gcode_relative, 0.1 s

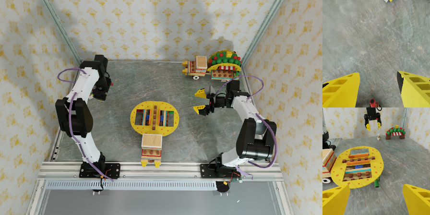R 298 -180 198, 19 95 -26, 98 -20 -2, 74. L 379 306 147, 12 12 -98, 98 -18 10, 52. Camera -165 3 954, 49 -1 -87, 0 -100 1

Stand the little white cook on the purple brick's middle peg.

T1 G91 G1 X0.0 Y0.0 Z0.0 A0.0 B0.0 C0.0 S72.8
T2 G91 G1 X2.4 Y8.6 Z-2.6 A-0.6 B0.7 C2.6 S52.2
